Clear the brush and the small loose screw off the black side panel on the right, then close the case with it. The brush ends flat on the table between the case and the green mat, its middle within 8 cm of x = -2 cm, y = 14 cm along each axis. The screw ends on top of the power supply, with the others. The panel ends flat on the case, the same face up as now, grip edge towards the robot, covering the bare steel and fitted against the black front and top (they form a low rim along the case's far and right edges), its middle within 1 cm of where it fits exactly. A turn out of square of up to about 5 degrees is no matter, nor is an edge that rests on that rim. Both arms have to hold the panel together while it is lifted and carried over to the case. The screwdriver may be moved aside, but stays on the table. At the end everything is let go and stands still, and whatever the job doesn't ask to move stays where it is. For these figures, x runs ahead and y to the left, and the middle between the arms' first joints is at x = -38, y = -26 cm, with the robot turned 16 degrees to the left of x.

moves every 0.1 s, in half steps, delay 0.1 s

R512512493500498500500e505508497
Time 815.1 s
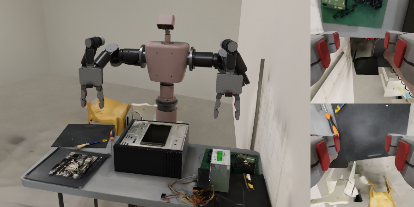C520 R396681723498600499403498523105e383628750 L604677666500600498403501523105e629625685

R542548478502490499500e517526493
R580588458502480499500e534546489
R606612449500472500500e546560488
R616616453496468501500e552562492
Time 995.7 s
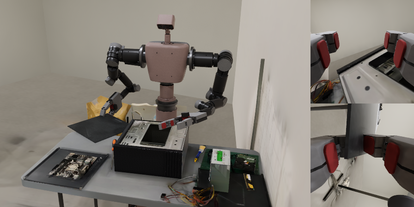C520 R397730794456527414488404476008e423656851 L504667629426488434434535567106e614681748

L333440733471546508500e487502530
L374446712478540510500e490502525
L416454667484530510500e494500518
L455474601491518505500e497500511
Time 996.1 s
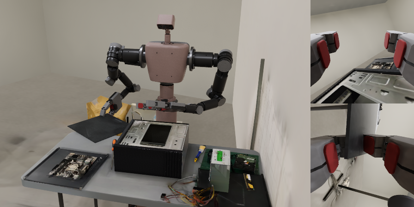C520 R397730794456527414488404476008e423656851 L477656669412474460452544576106e612681752

L483490538498506501500e499500504
L497498505
hold
hold
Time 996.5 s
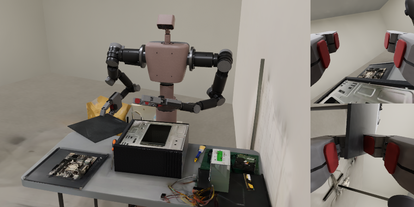C520 R397730794456527414488404476008e423656851 L473654678411472465455545577106e612681753

hold
L486520516492502494500e499500496
L451570559475508476500e497500488
L419634607455516454500e497500480
L412686644435524441500e495500472
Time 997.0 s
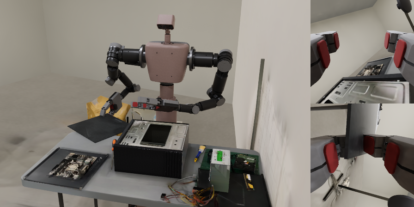C520 R397730794456527414488404476008e423656851 L463669690405483475470566569106e611681751

L431718661423532438500e494500471
L463728657418536441500e494498471
L496712632422538448500e495498472
L516668599438534463500e496498478
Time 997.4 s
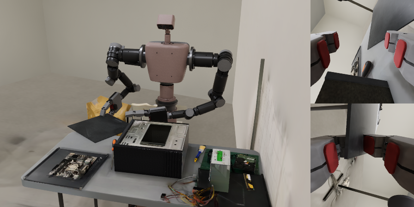C520 R397730794456527414488404476008e423656851 L454717724402521500521596517106e610681746

L517600556461522479500e499498488
L507536519488506493500e501500496
L501506502
hold
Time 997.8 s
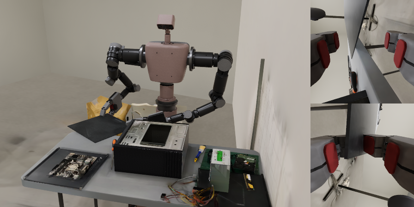C520 R397730794456527414488404476008e423656851 L456730730405530504530595498106e609681744

hold
hold
L488500501500500500460
L475498500500500500460
L473498501500500500491
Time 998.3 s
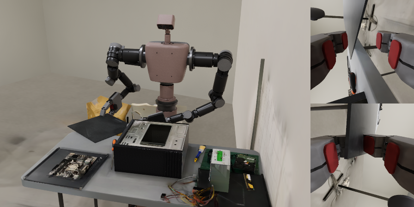C520 R397730794456527414488404476008e423656851 L454731731405531504531595498064e607680744

L473498501500500500495
L471498501500500500507
L471498501
L475498500
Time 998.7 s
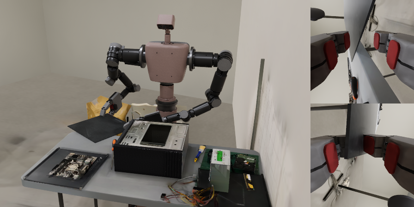C520 R397730794456527414488404476008e423656851 L449731731405531504531595498061e602680744

L475500500
L473500501
L471498500
L471498500
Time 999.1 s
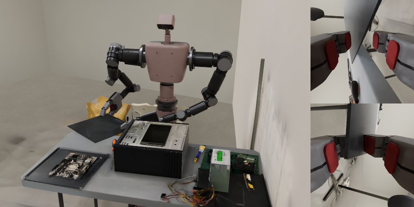C520 R397730794456527414488404476008e423656851 L443731731405531504531595498059e595678745

L473498501
L473498501
L475498500
L485498500500500500460
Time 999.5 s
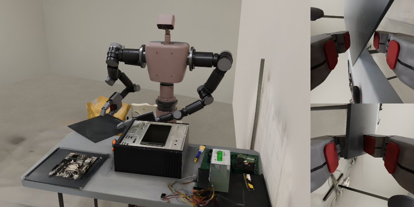C520 R397730794456527414488404476008e423656851 L438731732405531504531595498059e589676745

L496498499500500500460
L500500500500500500488
L500500500500500500492
L500500500502500499505
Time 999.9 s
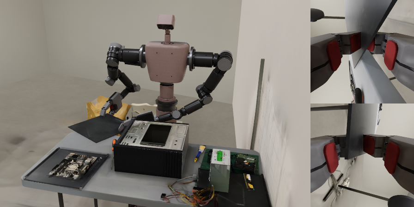C520 R398730794456527414488404476007e423656851 L436731732405531504531595498008e587675745

hold
hold
L500500500502500499506
hold
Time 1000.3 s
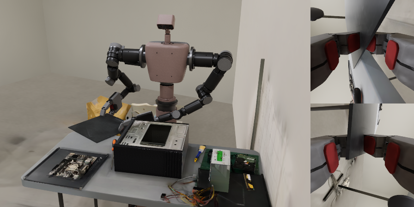C520 R397730794456527414487404476008e423656851 L436731731405531504531595498006e587675745

L500500500500500500505e496498509
L500500500500500500505e496498509
hold
hold
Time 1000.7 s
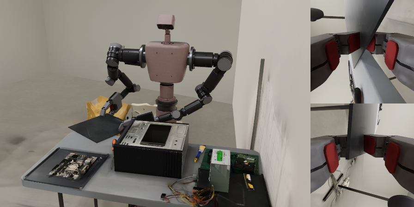C520 R397730794456527414488404476007e423656851 L436731731405531504531595497007e587675746

hold
L510500508
L520500513
L523502517
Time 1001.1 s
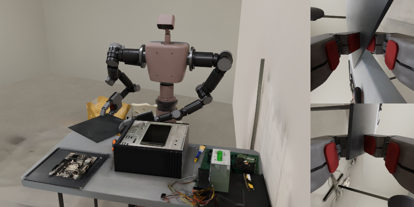C520 R398730794456527414488404476007e423656851 L438730732405531504531595498007e589676747

L521502515
L521502515
L521502517
L521502517
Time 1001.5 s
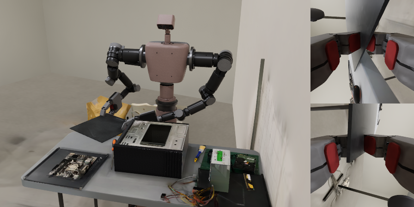C520 R397730794456527414488404476007e423656851 L442730735405531504531595498007e594678749

L519502516
L518502514
L516502512
L511500510
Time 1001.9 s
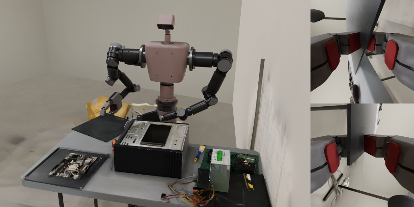C520 R397730794456527414488404476007e423656851 L446730739405531504531595498007e599679751

L510500508
L510502508
L510502508
L508502508
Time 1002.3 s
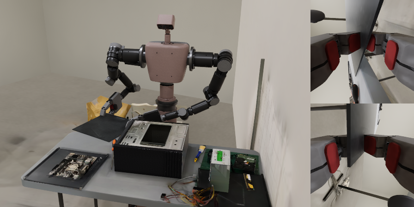C520 R397730794456527414488404476007e423656851 L448730740405531504531595498007e601680752

L508502506
L508502506
L507502504e503500518
L507500504e501498518
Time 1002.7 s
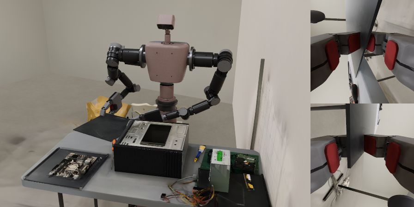C520 R397730794456527414488404476007e423656851 L450730742405531504531595498007e603680754

L506502500
L505504503
L505504503
L505502503
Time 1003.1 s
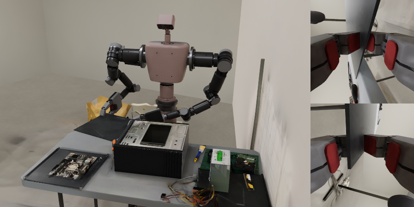C520 R397730794456527414488404476007e423656851 L451730743405531504531595498007e604680756

L505502503
L502502501
L502502501
L505502503
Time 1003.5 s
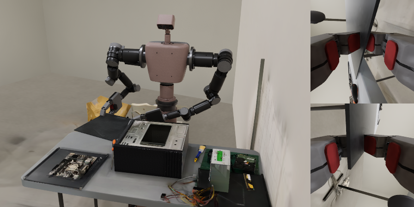C520 R397730794456527414488404476007e423656851 L451730744405531504531595498007e604680757

L505502503
L505502503
L505502503
L504504501
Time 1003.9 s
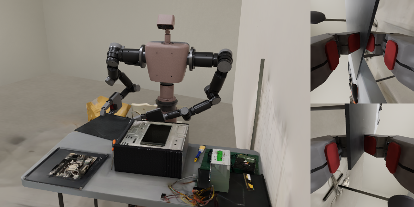C520 R397730794456527414488404476007e423656851 L452730745405531504531595498007e605680757

L502504501
L502502501
hold
Le497498511
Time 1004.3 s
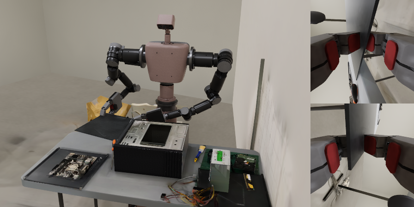C520 R397730794456527414488404476007e423656851 L453730745405531504531595498007e606680758

Le495498512
L501504496
hold
hold
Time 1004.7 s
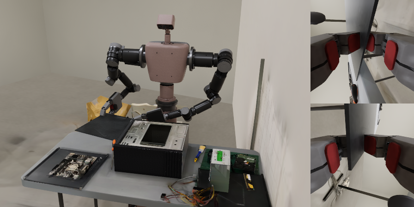C520 R397730794456527414488404476007e423656851 L453730746405531504531595498007e606680759

L501502502500500500538
L500500500500500500538
L500500500500500500511
hold
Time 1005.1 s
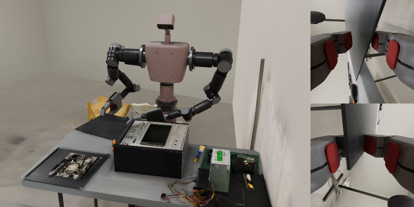C520 R397730794456527414488404476007e423656851 L453730745405531504531595498045e605680760

hold
hold
hold
L500500500500500500505
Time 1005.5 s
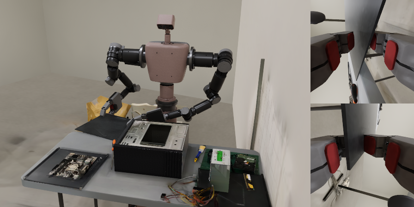C520 R397730794456527414488404476007e423656851 L453730745405531504531595498042e605680760

hold
hold
hold
hold
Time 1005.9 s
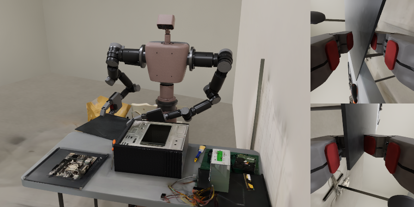C520 R397730794456527414488404476007e423656851 L453730745405531504531595498045e605680760

hold
hold
hold
hold
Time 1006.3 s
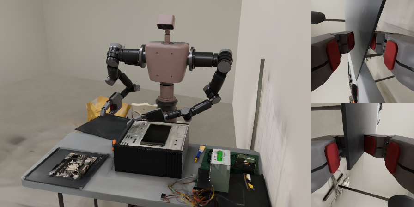C520 R397730794456527414488404476007e423656851 L453730745405531504531595498041e605680760

hold
hold
hold
hold
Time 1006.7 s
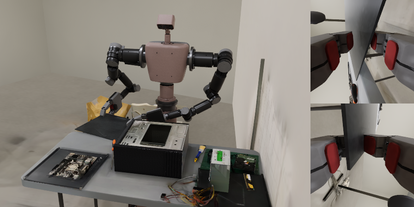C520 R397730794456527414488404476007e423656851 L453730745405531504531595498045e605680760

hold
hold
hold
hold
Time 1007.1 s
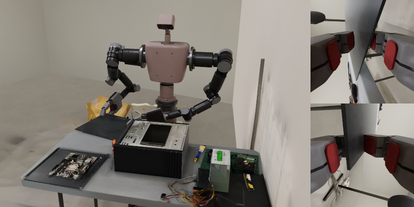C520 R397730794456527414488404476007e423656851 L453730745405531504531595498043e605680760

hold
hold
hold
hold
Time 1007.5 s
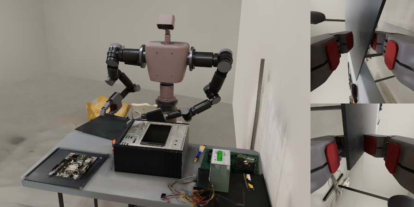C520 R397730794456527414488404476007e423656851 L453730745405531504531595498043e605680759

hold
L495500489
L489500480
L487500474
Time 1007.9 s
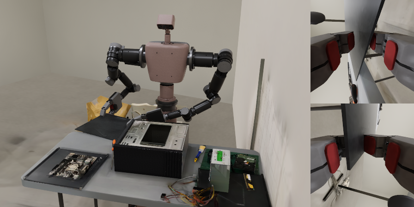C520 R397730794456527414488404476007e423656851 L452731744405531504531595498043e604680758

L487500474
L487498474
L489498482
L489500482
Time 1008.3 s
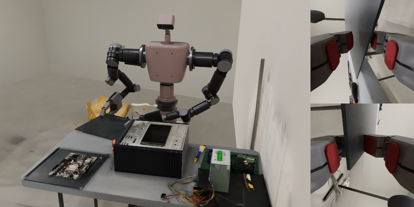C520 R397730794456527414488404476007e423656851 L449731739405531504531595498044e601680754

L488500478
L487498476501500502500
L488498478
L490500480
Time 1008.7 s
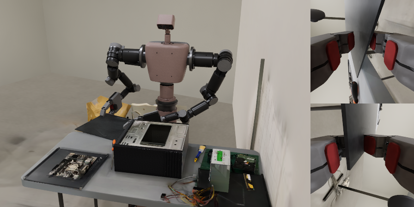C520 R397730794456527414488404476007e423656851 L447731735405531504531595499040e598679752

L491500484498500501505
L493500488
L493500488
L494500487
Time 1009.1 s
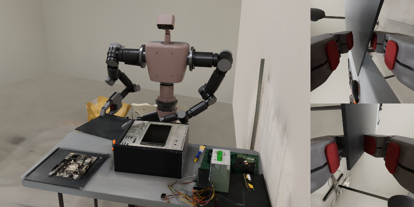C520 R397730794456527414488404476007e423656851 L445731731405530504530595498045e595678749

L494498487
L493498489
L495500491
L495500491
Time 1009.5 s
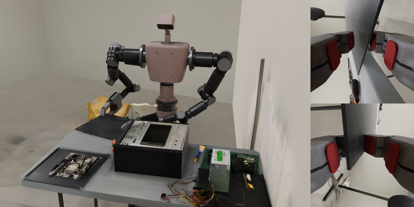C520 R397730794456527414488404476007e423656851 L444731729405530504530595498041e594677748

L496500493
L496500493
L496498493e500500485
L497498495e502500485
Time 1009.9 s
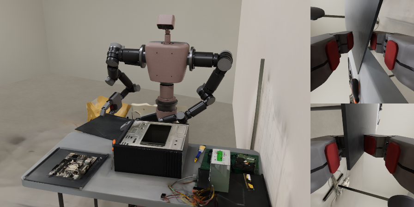C520 R397730794456527414488404476007e423656851 L443730727405530504530595499045e593677746

L498500499
L498500494
L497500497
L497500497501500502500
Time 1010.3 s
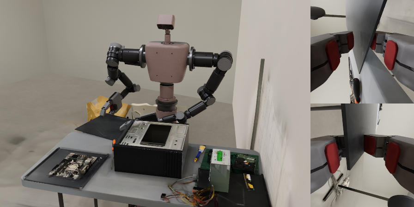C520 R397730794456527414488404476007e423656851 L443730727405530504530595498042e592677744

L499500496
L497500495500500500505
L497500495
L498500494
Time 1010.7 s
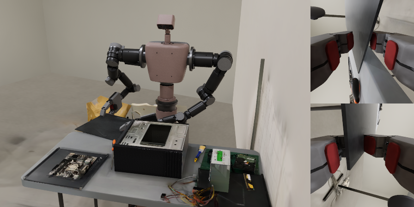C520 R397730794456527414488404476007e423656851 L442731726405530504530595498045e591676744

L499500496
L497500497
L497500497
L499500498500500500467e506502490
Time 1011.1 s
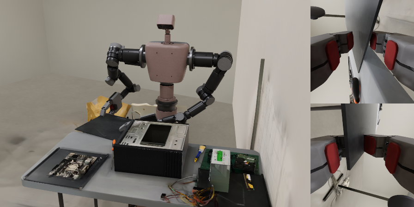C520 R397730794456527414488404476007e423656851 L442731725405530504530595498042e591676743

L499500498500500500467e506502490
hold
L500500500502498499506
L500500500500500500506
